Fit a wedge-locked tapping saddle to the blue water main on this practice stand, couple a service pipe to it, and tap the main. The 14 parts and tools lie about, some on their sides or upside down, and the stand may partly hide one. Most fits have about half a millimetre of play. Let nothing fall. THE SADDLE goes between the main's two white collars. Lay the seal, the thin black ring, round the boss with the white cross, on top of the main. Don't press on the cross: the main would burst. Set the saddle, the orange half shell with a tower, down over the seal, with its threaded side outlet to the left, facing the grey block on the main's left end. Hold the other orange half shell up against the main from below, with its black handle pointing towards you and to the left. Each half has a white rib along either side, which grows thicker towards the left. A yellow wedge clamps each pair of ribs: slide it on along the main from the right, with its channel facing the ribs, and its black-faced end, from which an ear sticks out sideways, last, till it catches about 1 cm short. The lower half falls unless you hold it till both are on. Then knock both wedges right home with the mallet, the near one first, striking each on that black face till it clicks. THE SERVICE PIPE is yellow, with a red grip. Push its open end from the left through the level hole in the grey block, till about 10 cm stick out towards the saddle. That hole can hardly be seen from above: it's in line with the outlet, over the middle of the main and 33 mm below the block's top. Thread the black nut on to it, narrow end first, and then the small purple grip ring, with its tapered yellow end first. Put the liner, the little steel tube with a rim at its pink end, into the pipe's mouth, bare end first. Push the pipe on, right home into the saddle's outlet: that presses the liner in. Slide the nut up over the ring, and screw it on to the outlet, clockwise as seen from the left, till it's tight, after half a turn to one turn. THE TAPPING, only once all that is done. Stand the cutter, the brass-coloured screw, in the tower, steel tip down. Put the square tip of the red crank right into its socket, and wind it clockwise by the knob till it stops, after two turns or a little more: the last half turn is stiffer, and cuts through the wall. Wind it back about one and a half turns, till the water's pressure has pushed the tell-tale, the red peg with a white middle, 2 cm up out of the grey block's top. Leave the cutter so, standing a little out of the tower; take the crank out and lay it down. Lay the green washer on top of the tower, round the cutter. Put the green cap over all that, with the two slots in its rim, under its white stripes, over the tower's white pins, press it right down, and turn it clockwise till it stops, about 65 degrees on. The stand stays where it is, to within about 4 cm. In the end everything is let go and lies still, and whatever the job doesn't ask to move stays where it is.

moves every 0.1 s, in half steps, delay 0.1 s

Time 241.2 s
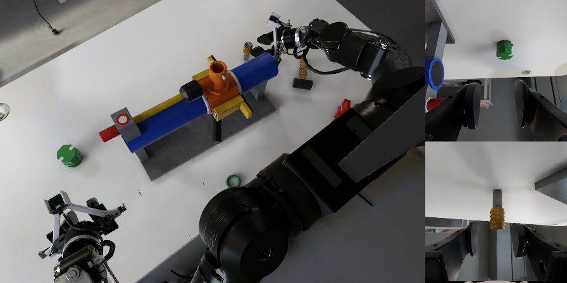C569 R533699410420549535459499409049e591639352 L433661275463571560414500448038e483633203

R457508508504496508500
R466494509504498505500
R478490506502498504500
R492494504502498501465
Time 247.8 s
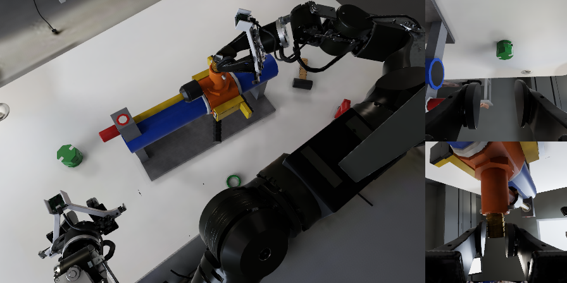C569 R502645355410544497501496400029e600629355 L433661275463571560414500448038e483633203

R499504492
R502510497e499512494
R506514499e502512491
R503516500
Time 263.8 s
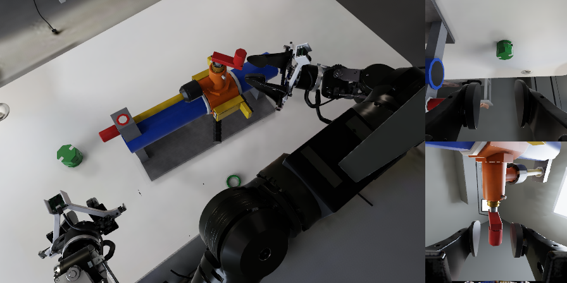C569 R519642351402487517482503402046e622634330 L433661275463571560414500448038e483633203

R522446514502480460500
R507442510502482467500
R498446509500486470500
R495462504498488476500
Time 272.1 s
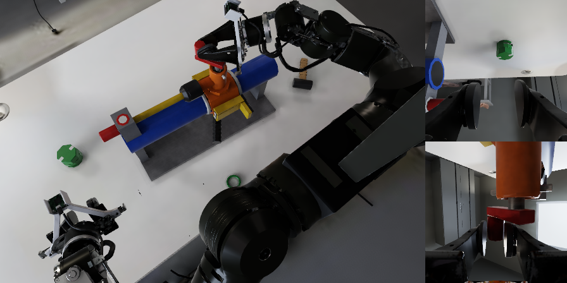C569 R491640360403525497503499400026e591638353 L433661275463571560414500448038e483633203

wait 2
R502502504
R504502505
R508502509
R512502511
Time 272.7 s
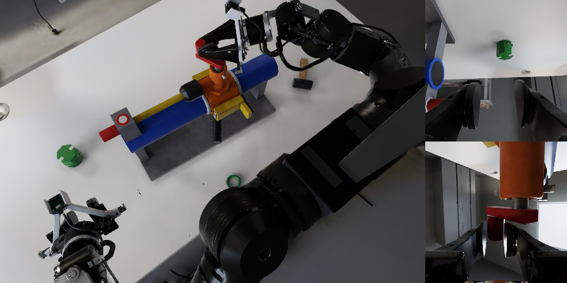C569 R491640361403525498502500400026e592637354 L433661275463571560414500448038e483633203

R508502509
R511502506
R514504508
R512504507
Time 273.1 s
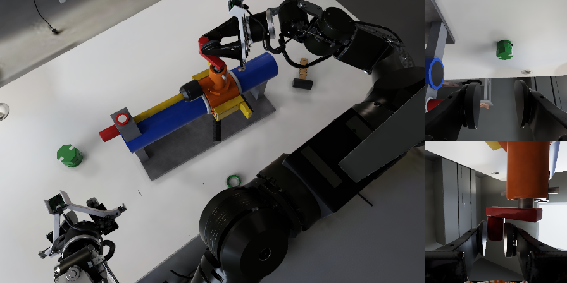C569 R494640364403525498502500400026e594636353 L433661275463571560414500448038e483633203

R513504502
R518506503
R516506502
R516506499
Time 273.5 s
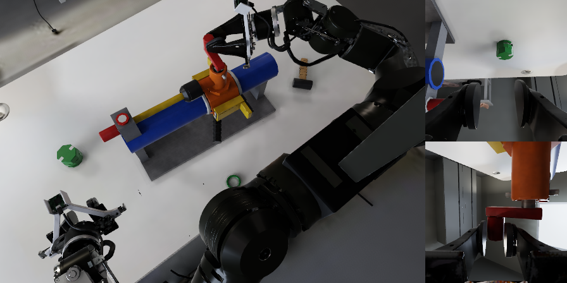C569 R496640365403524498502500400026e596635353 L433661275463571560414500448038e483633203

R518506496
R515506496
R515504493
R518504493
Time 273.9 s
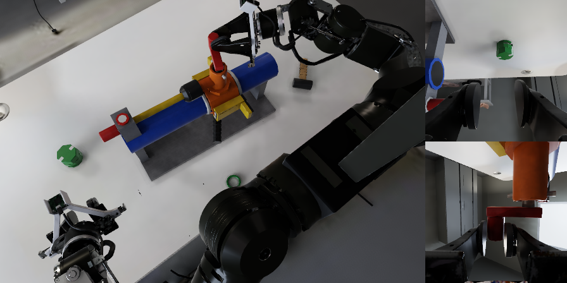C569 R499640366403524499501500400026e599634352 L433661275463571560414500448038e483633203

R516504492
R516504489
R518502489
R514504488
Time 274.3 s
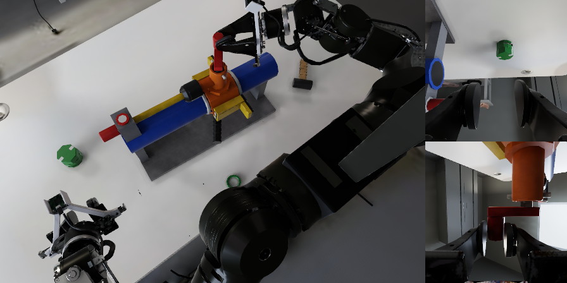C569 R502640366403525499501500400026e602633352 L433661275463571560414500448038e483633203

R515502486
R516502485
R513502485
R513502482
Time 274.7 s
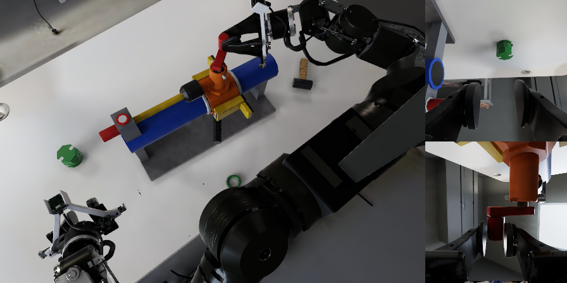C569 R504640365403525499501500400026e605632351 L433661275463571560414500448038e483633203

R514502481
R511502481
R509502482
R509502482
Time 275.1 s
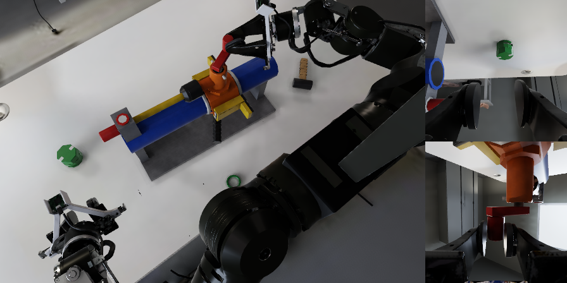C569 R507640364403525500501501400026e607631350 L433661275463571560414500448038e483633203

R505502484
R502502487
R499502487
R499502487
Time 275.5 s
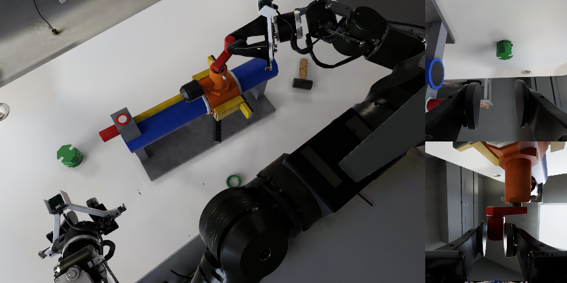C569 R507640364403525500501500400026e608631349 L433661275463571560414500448038e483633203

R499500487
R499502487
R498500489
R499500492
R499500492
R499500492
R499500494
R499500494
R499500494
R499500494
R499500494
R498500496
R499500494
R498500496
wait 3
R502500497
R504500495
R505500494
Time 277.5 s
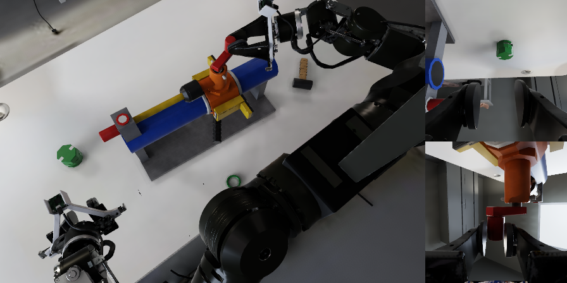C569 R508640364403525500500500400026e608631349 L433661275463571560414500448038e483633203

R505500494
R504500495
R502500494
R503500492
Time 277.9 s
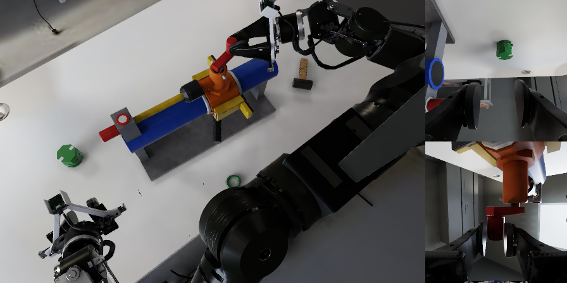C569 R508640363403525500500500400026e609630349 L433661275463571560414500448038e483633203

R503500492
R503500492
R502500491
R503500490
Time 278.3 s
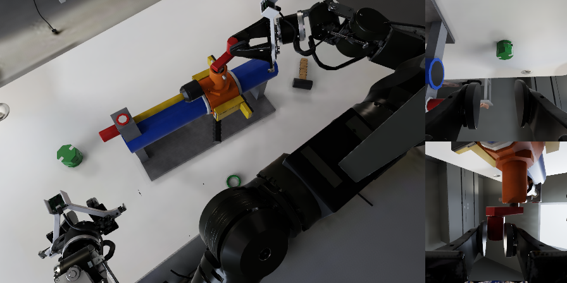C569 R509640363403525500500499400026e610630348 L433661275463571560414500448038e483633203

R504500488
R504500488
R504500488
R500500500500500500490
